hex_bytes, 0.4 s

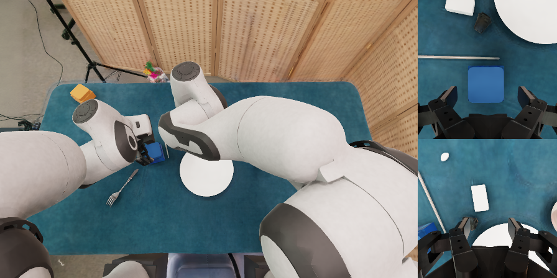R -53 764 355, 0 100 1, 100 0 -2, 54. L -216 782 277, 21 98 6, 29 0 -96, 85. Camera 869, 1 93 38, 100 -1 0

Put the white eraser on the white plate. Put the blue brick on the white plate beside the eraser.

83C7C59717ED7FB77E5D5807803802800800800000
